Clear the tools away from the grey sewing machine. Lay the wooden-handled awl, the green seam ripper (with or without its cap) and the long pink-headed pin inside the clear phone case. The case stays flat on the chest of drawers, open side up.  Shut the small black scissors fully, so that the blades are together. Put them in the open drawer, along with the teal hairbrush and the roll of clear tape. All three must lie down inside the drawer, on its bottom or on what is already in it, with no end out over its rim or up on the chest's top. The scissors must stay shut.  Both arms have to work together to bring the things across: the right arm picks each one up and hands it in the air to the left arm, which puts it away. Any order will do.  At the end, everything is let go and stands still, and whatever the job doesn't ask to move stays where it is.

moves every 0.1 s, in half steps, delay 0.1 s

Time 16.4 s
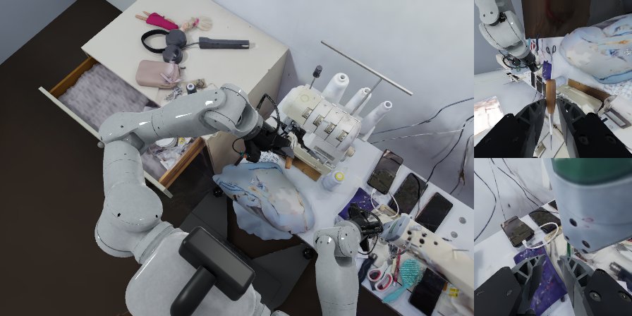C572 R609752266572566523518514403026e559709173 L537702312569568475443572538016e419689323

R504510488
R502502496
hold
hold
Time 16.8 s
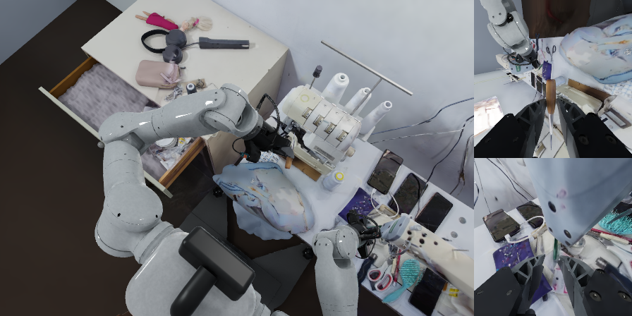C572 R610753264572566522518513402026e560707172 L537702312569568475443572538016e418688323

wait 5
L491494504498498501490
L484488509497498502490
L470476516492498503490
L457468522488496501490
L441456534485492496490
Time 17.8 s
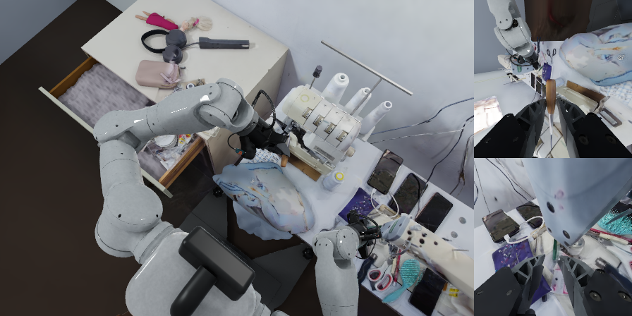C572 R610753264572566522518513402026e560707172 L531698314568568472441573533016e412684322

L429450535483490493490
L421448538482488491490
L422450535482486491490
L453474523489490495490
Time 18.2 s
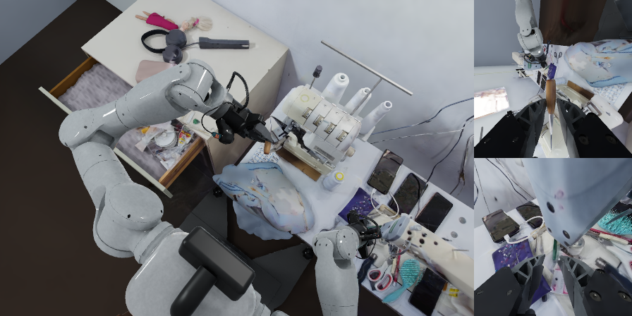C572 R610753264572566522518513402026e560707172 L516687321575558469444581518016e399675318

L484496509
L499502498
hold
L501508512497496502490e504504502
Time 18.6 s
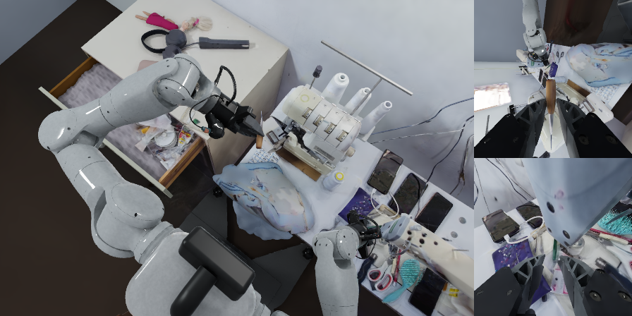C572 R610753264572566522518513402026e560707172 L514686322575558470444581517016e393670315

L501526550490482507490e507512503
L495556601482464513490e509518503
L482592642475446520490e512524504
L460634664466434528490e515530504
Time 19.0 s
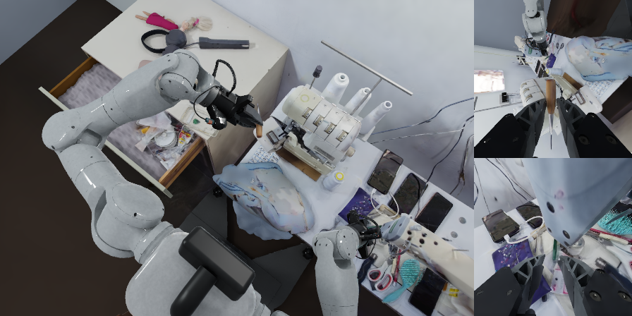C572 R610753264572566522518513402026e560707172 L513694336576561478438578499016e394672315

L433668666462428536490e519534504
L402694653459426543490e518536502
L377708624460426545490e519538499
L359708591461430546490e518536497
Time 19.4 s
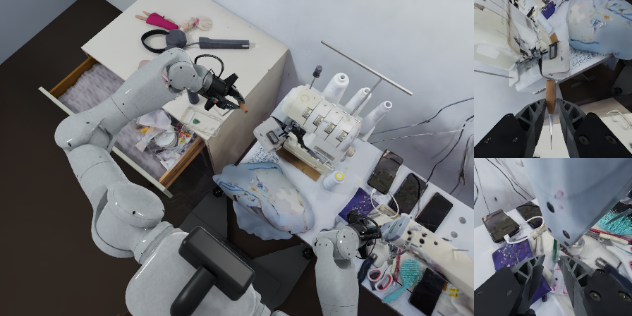C572 R610753264572566522518513402026e560707172 L498727368564577498434554447016e398679316

L352692557463436545490e517534496
L362660530470446541490e515528497
L389620509477460530490e509520496
L430572497486478519490e506512498
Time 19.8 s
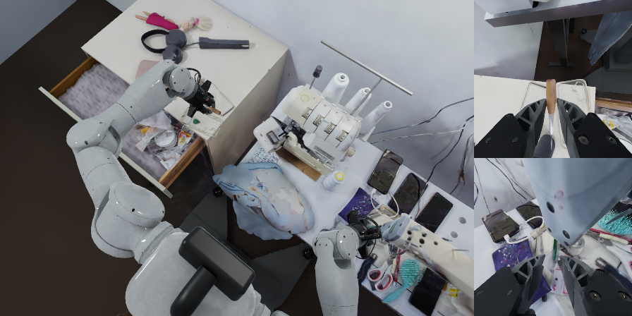C572 R610753264572566522518513402026e560707172 L468765379537593500455518412016e401685315

L471530496494492509490e503506498
L494508499
hold
hold
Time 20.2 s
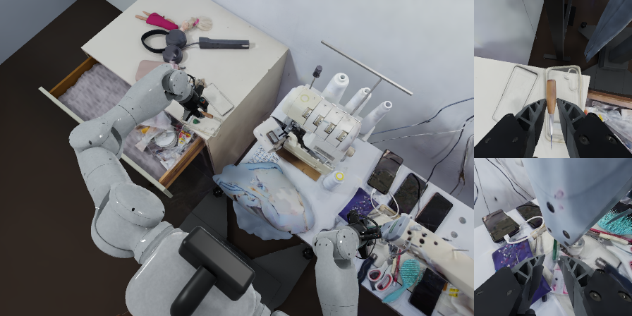C572 R610753264572566522518513402026e560707172 L464769379533594499458514410016e401686315

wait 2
R506506501494502499495 L500508500
R511514502492502498495 L500516500
R511516505494500499500 L502520499
R509514503494500499500 L501520497
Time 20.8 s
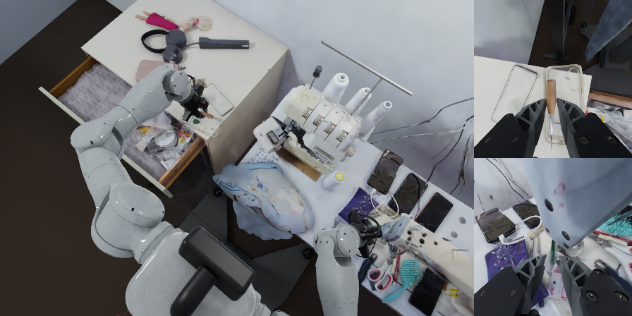C572 R612755264572566518517509402022e560708174 L464771379534594499458514410016e402687315

R509512503 L501518497
R505510504496500501500 L498514497
R505508504e489514512 L498512497
R505508507497500499500e487516514 L499512498
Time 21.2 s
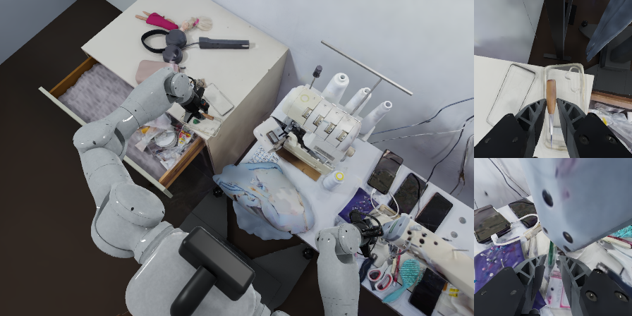C572 R614757264573567516517506402022e560709175 L464773379534594499458514410016e403688315

R505510504 L499512498
R504510502497502499500 L499510498
R503506505 L499508498
R502506506497500499500 L499508498
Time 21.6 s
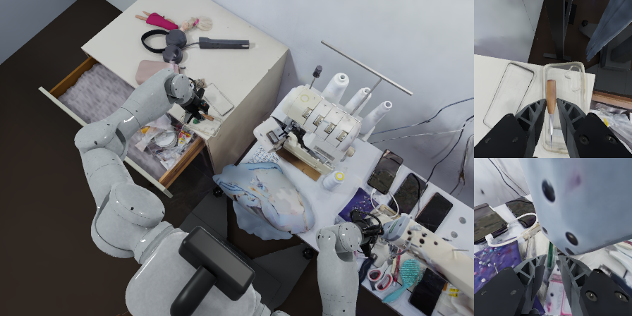C572 R615759264573567515515505401022e559710177 L464774379534594499458514410016e403689315

R503506505 L499508498
R503506505497500499500 L499508498
R503506505e488514511 L499508498
R502506506498500501500e485514510 L499508498
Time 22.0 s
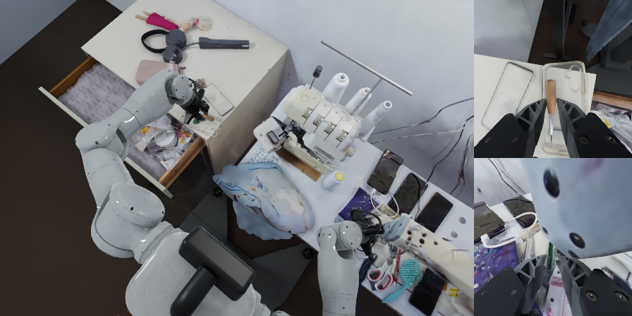C572 R616760265574566513515502401022e559711178 L464776379534594499458514410016e404689315

R502508503498500501500 L499508498
R504508502 L499510498
R502506503497500499500 L499510498
R502506503 L501508497
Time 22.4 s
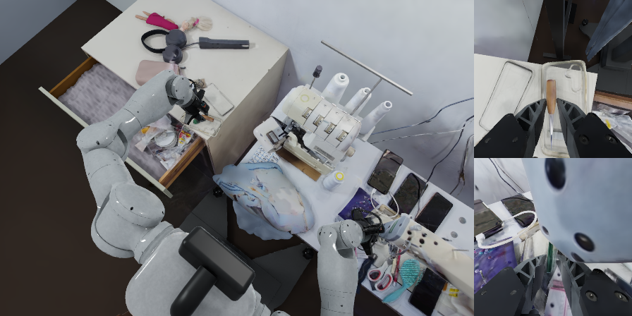C572 R617761265574567512515501401022e557713179 L464777379534594499458514410016e404690315

R501506504 L502506499
R501502504e488510508 L500506500
R497500507e488510508
R497502502
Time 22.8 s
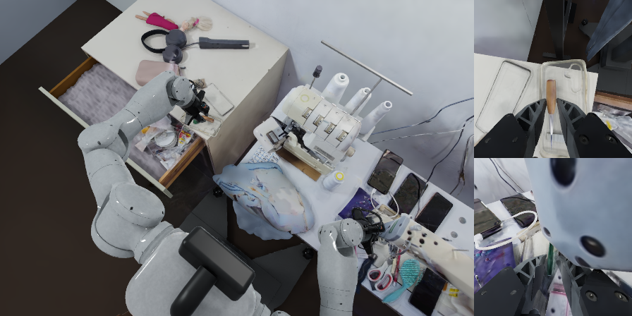C572 R618762265574566512515501401022e557713180 L464778379533594499458514410016e405690315

hold
R498500501498500501478 L500500500500500500514
R498500501498500501478 L500500500500500500509
R498500501500500500491 L500500500500500500506
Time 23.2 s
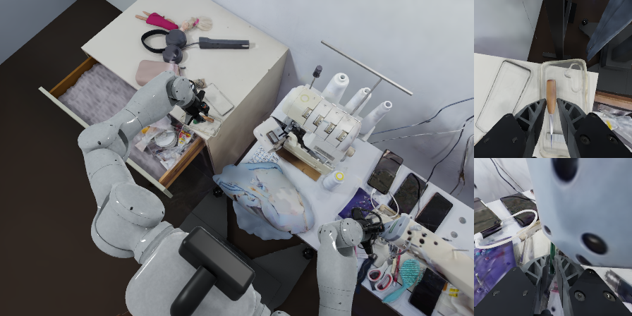C572 R618762265574567511515500401009e556714181 L464778379533594499458514410025e405690315

R498500501500500500493
R498500501500500500493
R498500501500500500493
R500500500
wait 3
R490494500501502502493 L500492500
R480488499502502503493 L500484500
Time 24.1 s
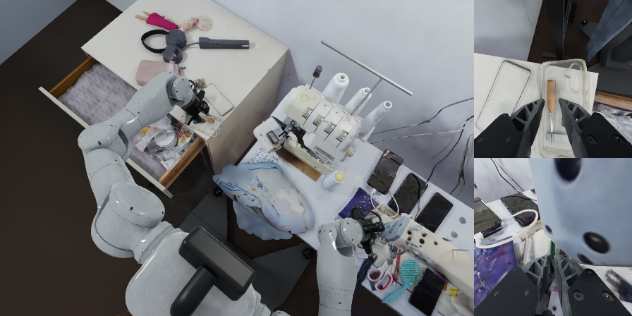C572 R617762265574567511515500401009e556714181 L464778379533594499458514410024e404690315

R467478501505498511493 L504472495500502500500
R460472499506496520493 L507464493501506497500
R453462496508494526493 L515456483501512494500
R447456493510492532493e488500479 L521452474499516496500
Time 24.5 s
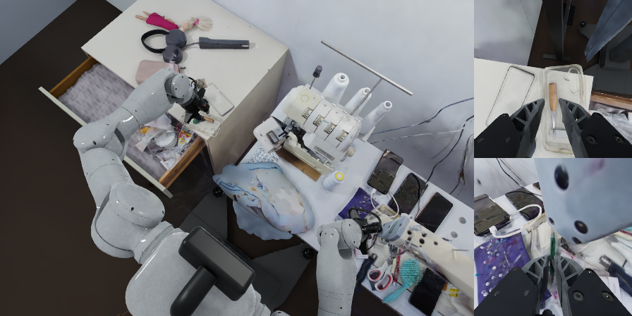C572 R609758265565575514516505401009e555714179 L465772378535594498455515412024e402687315

R444454493518498529493e481500469 L526450467499518496500
R444454493527504525493 L529448468501520494500
R438456492529506521493 L530444467503520493500
R439454489529506521493 L531444464503520493500
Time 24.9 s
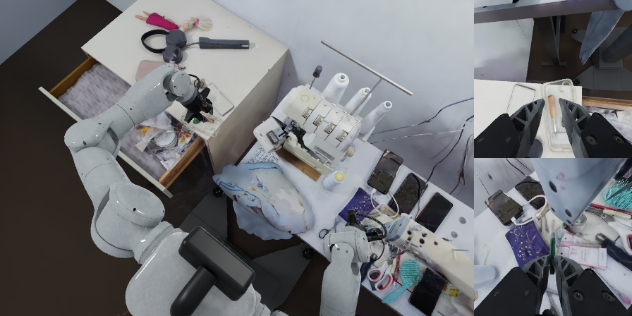C572 R597750264548584526514522403009e552713172 L471762372537593494445517418024e399683315

R443448496529496514493e485474440 L537436455502524492500
R451440500527488503493e493462434 L542428449503526491500
R470444506514476500493 L543430450503524491500
R484450519506466501493 L540436453504524492500
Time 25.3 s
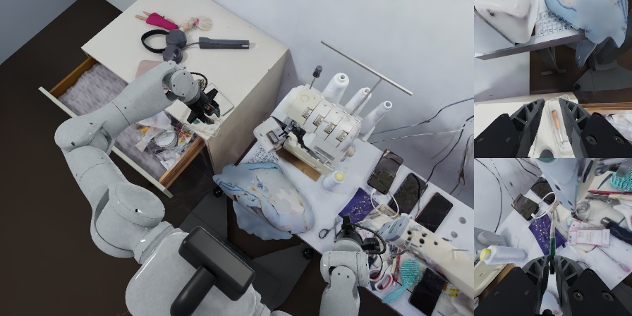C572 R586740265539581544516541410009e549709162 L478749363541590489434522428024e396679314

R491446528503464501493 L542436452503524491500
R487442534504464502492e567450498 L545432449505524489500
R478442535506462501493e568442497 L547432448506524488500
R476442532505462497492 L550430446507526485500
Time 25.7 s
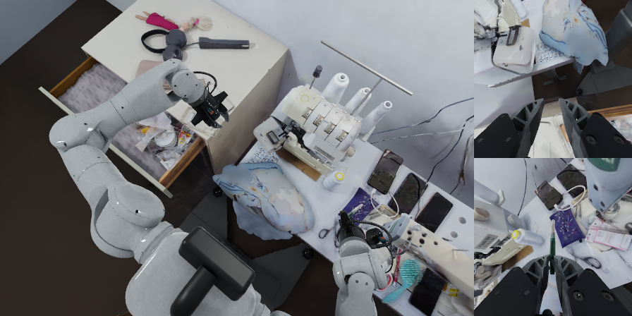C572 R580728271520580556540546421009e558702161 L488735351546587484424529442024e395676315

R460444533507464500492 L551432447507526485500e499482506
R452444536510464500492 L550434449509524484500e503484508
R441446538513464501492e538468513 L548436450509524484500
R437446539513464501492e537472518 L548436450509524484500
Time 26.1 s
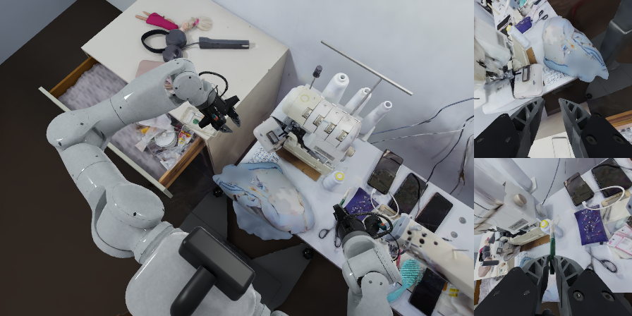C572 R570718279503576565558552437009e566696164 L498722341552583479419540458024e396674316

R434446541513464501492 L552432449510524483500
R429442549518464502492 L554428445511526480500
R428440555523468501492 L558426443511528478500e517500515
R425438557524470503492 L559424442513528476500e521498517
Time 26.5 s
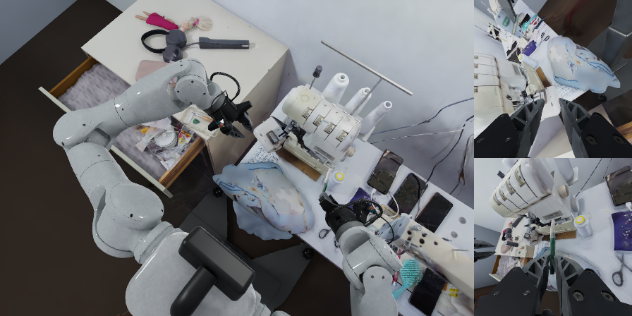C572 R555707287485568572570558459009e571695171 L509708331559577475419554476024e399675318

R422438556526472502492 L558426440515528475500
R423438554524474500492 L558426440513528474500
R420438550524474500492e512514562 L555426442513526474500
R420436550526476499492e511508565 L555424442513526474500
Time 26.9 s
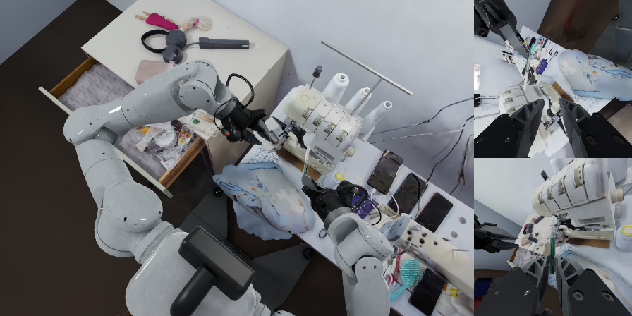C572 R540695298470555578575564483009e572700183 L521693319566569470427569497024e405677321

R440452539518482497492 L543440453512522479500
R452464529513488498492 L532456466510516483500
R476482514509494499492 L516478484504508492500e510492508
R488494504 L505492494e501488504
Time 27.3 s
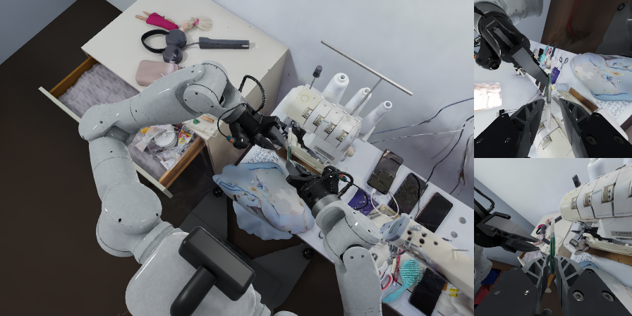C572 R531688304464547581577564497009e573702191 L528684311570562466437577509024e411679324

Re506494498
Re506492498
hold
L508506497500500500507
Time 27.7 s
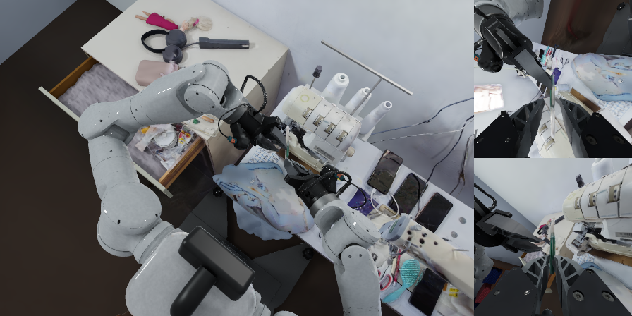C572 R530688304463547580576564497009e573702191 L528684312570563466436576509024e411678324

L514512493500500500507
L516516491
L508510494
L508508494
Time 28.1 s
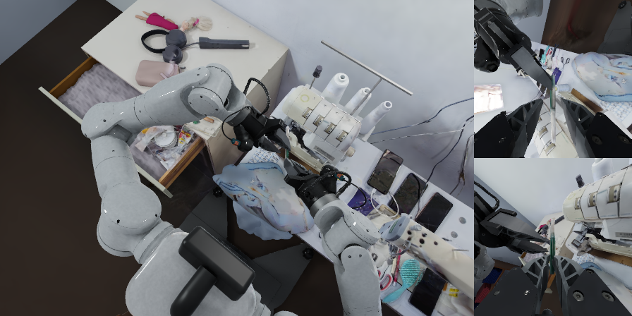C572 R530688304464547580577564497009e573701191 L530686311570563466436577510030e413679325

L509508496
L508510494
L507508495e499494503
L507508495e501494502
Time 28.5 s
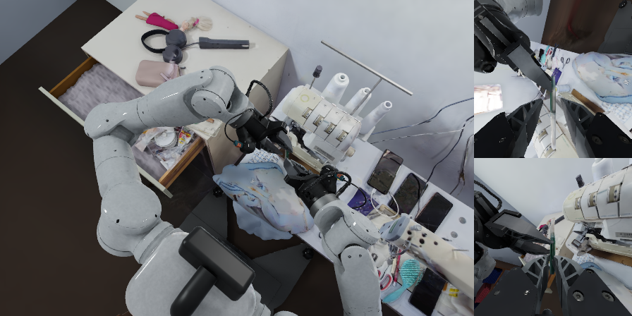C572 R530688304463547580577564497009e573701191 L531687310570562466437577510030e414679325

L508508497
L508508497
L503504498
hold
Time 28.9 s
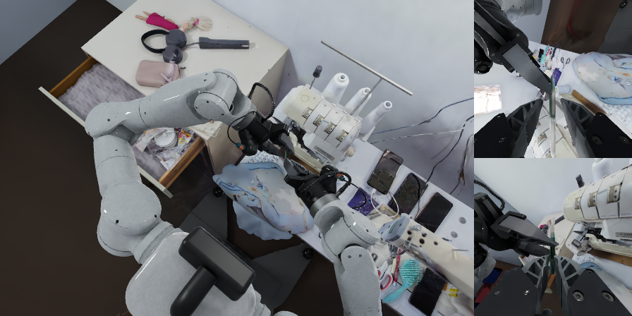C572 R530688304463547580577564497009e573701191 L533688309570563466436577510030e414679325

hold
hold
L500500500500500500470
L500500500500500500470
L500500500500500500483
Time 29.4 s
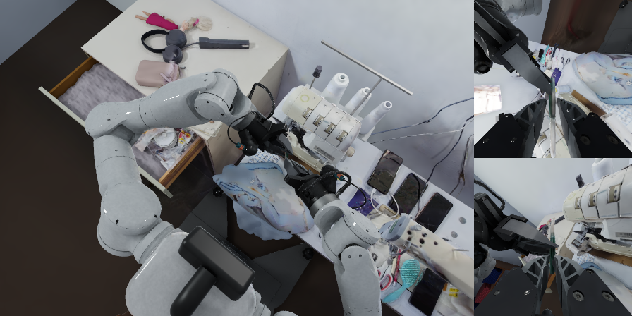C572 R530688304464547581577564497009e573701191 L532689309570563466436576510009e414679325

L502498499500500500492
L502498499500500500492
L502500499500500500493
hold
